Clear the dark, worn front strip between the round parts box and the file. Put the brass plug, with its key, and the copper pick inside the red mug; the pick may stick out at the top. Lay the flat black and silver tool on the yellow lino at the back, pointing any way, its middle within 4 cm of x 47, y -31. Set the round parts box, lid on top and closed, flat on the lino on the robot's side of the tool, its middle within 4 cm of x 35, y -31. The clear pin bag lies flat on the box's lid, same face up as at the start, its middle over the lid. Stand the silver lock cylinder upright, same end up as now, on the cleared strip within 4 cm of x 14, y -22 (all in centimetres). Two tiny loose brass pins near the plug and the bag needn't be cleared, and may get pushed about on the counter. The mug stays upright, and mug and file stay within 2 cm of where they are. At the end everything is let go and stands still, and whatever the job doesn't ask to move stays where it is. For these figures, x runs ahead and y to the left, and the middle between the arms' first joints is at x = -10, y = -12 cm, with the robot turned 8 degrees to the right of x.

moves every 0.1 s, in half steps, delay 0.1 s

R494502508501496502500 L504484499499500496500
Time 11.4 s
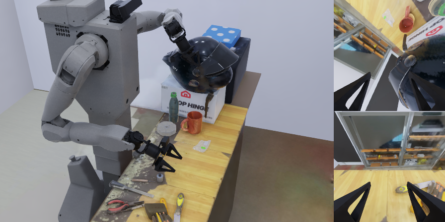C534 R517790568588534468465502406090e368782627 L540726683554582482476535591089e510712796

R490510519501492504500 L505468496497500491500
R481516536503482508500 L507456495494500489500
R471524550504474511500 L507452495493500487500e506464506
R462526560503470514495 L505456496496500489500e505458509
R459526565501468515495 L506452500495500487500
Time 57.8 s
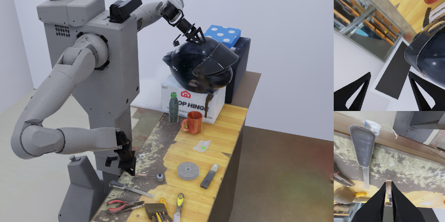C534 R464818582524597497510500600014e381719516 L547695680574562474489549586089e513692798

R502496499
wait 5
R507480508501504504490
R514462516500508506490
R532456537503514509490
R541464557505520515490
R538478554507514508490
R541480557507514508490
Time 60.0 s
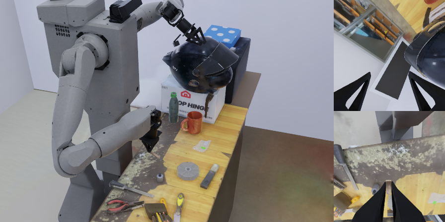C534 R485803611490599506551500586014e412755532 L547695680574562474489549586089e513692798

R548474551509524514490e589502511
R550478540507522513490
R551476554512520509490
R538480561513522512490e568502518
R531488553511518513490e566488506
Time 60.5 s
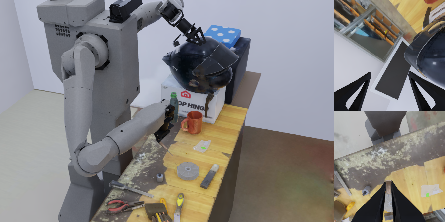C534 R493798624478596519567501574014e431757537 L547695680574562474489549586089e513692798

R547478549512520511490e568486508
R562470548513524508490
R544478546511520507490
R534484554514520510490e547492513
R531484559515522514490e550486510
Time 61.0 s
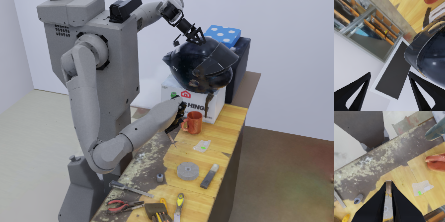C534 R503793636474591533579500562014e442757540 L547695680574562474489549586089e513692798

R542480542511520507490
R554474545513520502490
R541480557516522509490e535502522
R527490554514518510490e531498517
R532486548513518508490
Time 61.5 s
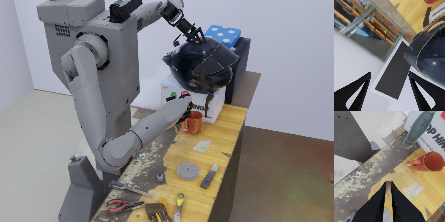C534 R512789648474584548588501547014e450757545 L547695680574562474489549586089e513692798

R546476552517524507490
R538482548515520505490
R527488554515518507490
R529488560518522509490e509526537
R533488552517520505490e508524533
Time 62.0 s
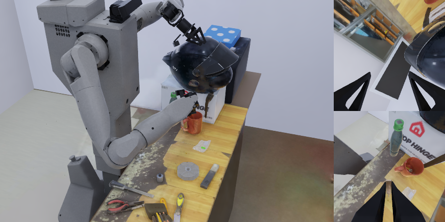C534 R524782660482573565596499527014e454762553 L547695680574562474489549586089e513692798

R531486551517518505490
R539480556518522504490
R531488551517520505490
R526488555517518505490
R531486559520522503490
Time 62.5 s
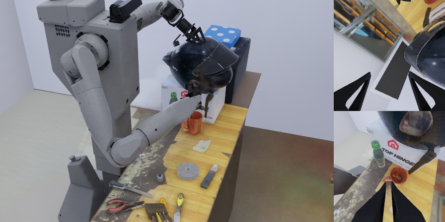C534 R534777672494562578600499508014e455769563 L547695680574562474489549586089e513692798

R531486551518520502490
R526486555518518502490
R535486558520522502490
R526490544513516502490
R510512535510508503490
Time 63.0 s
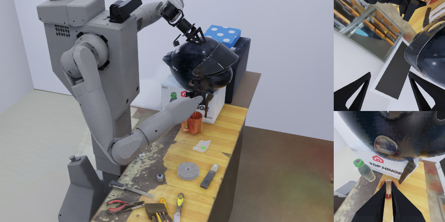C534 R542773684507551586600499492014e452775574 L547695680574562474489549586089e513692798

R511528524509508501490
R512546509504506501490
R497562503
R497564497
R496564495
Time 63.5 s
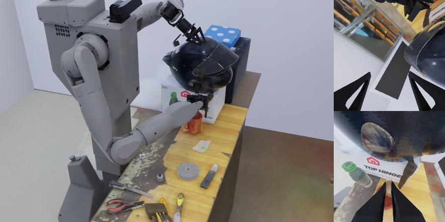C534 R544783685509547588599499490014e449779579 L547695680574562474489549586089e513692798

R497564492
R497556492
R498546494e482510509
R497528497e486508507
R496524499
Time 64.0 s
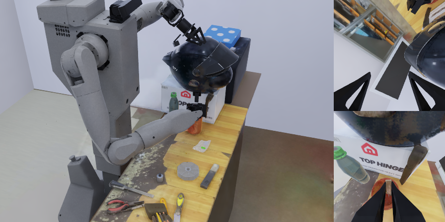C534 R543794683510548587599500489014e447780579 L547695680574562474489549586089e513692798

R497522499
R497520499
R497522499
R499520498
R497522499
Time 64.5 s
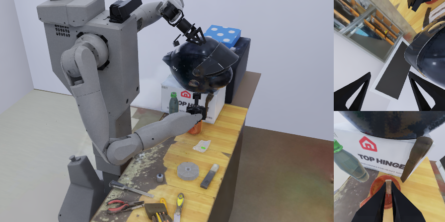C534 R544798683510548587599500489014e445781580 L547695680574562474489549586089e513692798

R496522499
R496516501
R496510501500502500516
R498506501500502500516
R496506501500500500513
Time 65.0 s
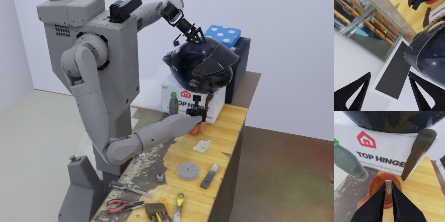C534 R543800683510548587599500489027e444781580 L547695680574562474489549586089e513692798

R496506501
R498504501
hold
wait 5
R499480490
R498460477
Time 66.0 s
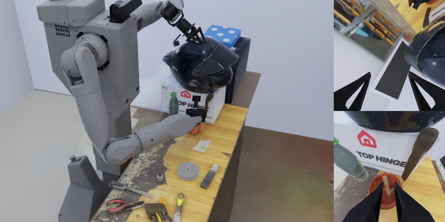C534 R543799683510548587599500489028e444781579 L547695680574562474489549586089e513692798

R501456466496502501500
R505468454492506501500
R511494447484512502513
R514514442480516503513
R517530439476518504519
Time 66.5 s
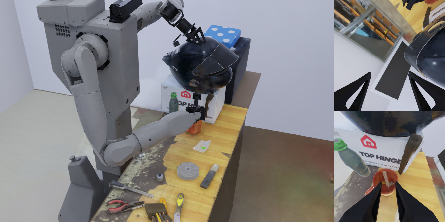C534 R544795673515556582598500482039e443779574 L547695680574562474489549586089e513692798

R517538435472520506513
R514524455480514505507
R511522458482514504513
R514532449477518506513
R509524461483512506507
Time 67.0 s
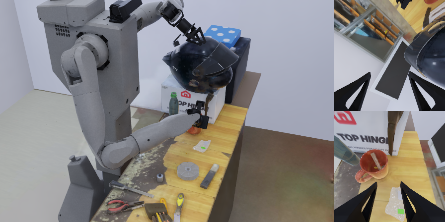C534 R548803660523572566594500466063e442777569 L547695680574562474489549586089e513692798

R512524456482514509513
R517530445477518508513
R514524455481514507507
R510526463486510507510
R510528469487510507509
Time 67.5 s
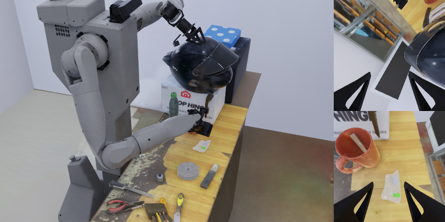C534 R550811649525583550589500455082e444776567 L547695680574562474489549586089e513692798

R509528471489510506505e502502506
R504516482492506503500
R502516493
R501518497
R499520498499500503500
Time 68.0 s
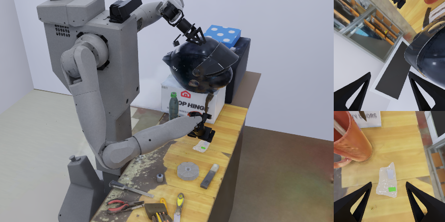C534 R552815645525586545588499452084e444776567 L547695680574562474489549586089e513692798

R500518500
R503514501e495510515
R501512504e493510517
R498514505501502502500
R497510503
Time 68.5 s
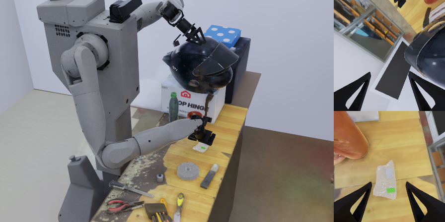C534 R552819644525586544587500451084e443777569 L547695680574562474489549586089e513692798

R501504502
hold
hold
hold
hold
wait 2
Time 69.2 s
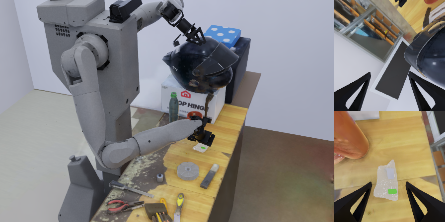C534 R552820645525586544587500451084e442778570 L547695680574562474489549586089e513692798

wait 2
R497516503
R493530505500502500500
R491532505
R487530507503502501500
R495520504
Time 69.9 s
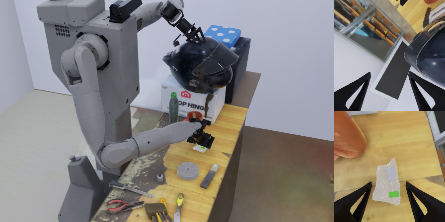C534 R551826645525586543586500450084e441779571 L547695680574562474489549586089e513692798

R497514503
R501510502
R500512500
R500510500500500500493e492508513
R500508500499500498493e492508513
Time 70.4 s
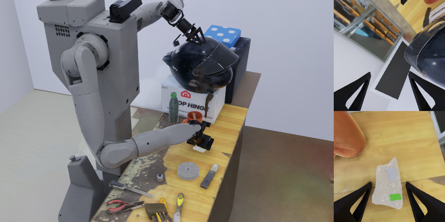C534 R551827645525586545587501450082e440780572 L547695680574562474489549586089e513692798

R498510501497502499486
R501508497497502499486
R502508495497500499486
R502508495497500499486
R504506494497502499486
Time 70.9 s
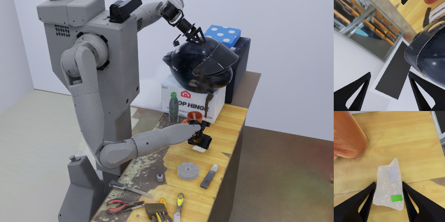C534 R550827646525586545587501450065e439780574 L547695680574562474489549586089e513692798

R504508492497502499486
R504506492497502499493
R504506492497502499493
R504490492497502499493
R502474493
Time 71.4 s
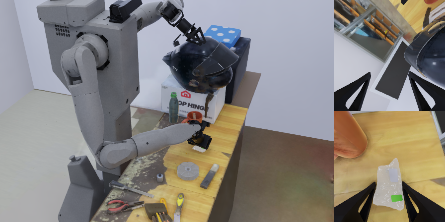C534 R550827646525586545586501450065e440780573 L547695680574562474489549586089e513692798

R502454495
R501438502
R503456497
R501482497
R497498497
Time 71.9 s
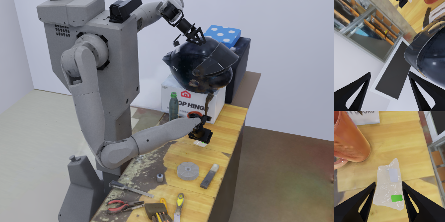C534 R552817646527586544586499449065e441779572 L547695680574562474489549586089e513692798

R493500498
R493500498
R496500499
hold
hold
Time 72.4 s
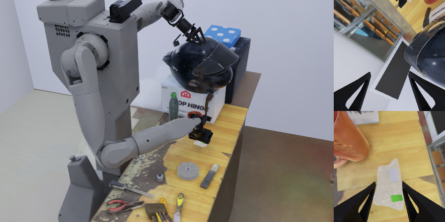C534 R551818646526586544586499449065e440779570 L547695680574562474489549586089e513692798

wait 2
R492498484
R484496467
R476498445
R473498429
R476498437
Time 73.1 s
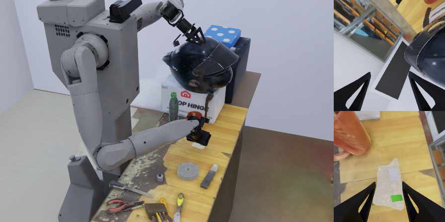C534 R547817637526586544586500449065e436777566 L547695680574562474489549586089e513692798

R474498439
R471496440e456492471
R469494435e453492468
R479502459
R476502456
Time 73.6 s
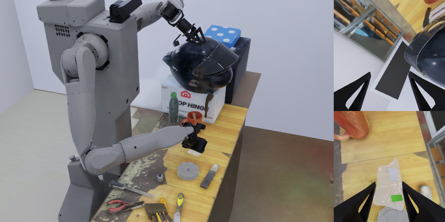C534 R541816621526586543586500449065e427774557 L547695680574562474489549586089e513692798

R474494445
R469492435
R479500448
R478502450
R476496449
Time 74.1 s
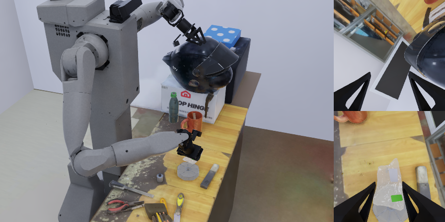C534 R535815609526586544586500449065e418770549 L547695680574562474489549586089e513692798

R469494441e458484477
R478500450e467490486
R482506462
R480506473
R481504471
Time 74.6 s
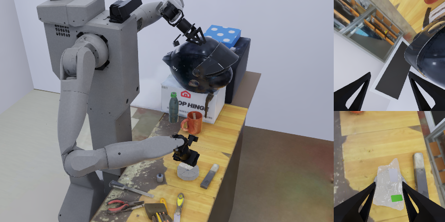C534 R530814599526586544586500449065e412767545 L547695680574562474489549586089e513692798

R487502470
R493508479
R495514491
R496518495
R496518495
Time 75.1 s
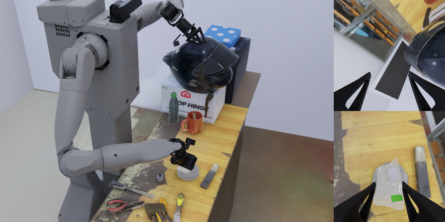C534 R528816594525586544586500450065e409766543 L547695680574562474489549586089e513692798

R499512496
R499510498
R502512499
R503514501
R501510504499500498515
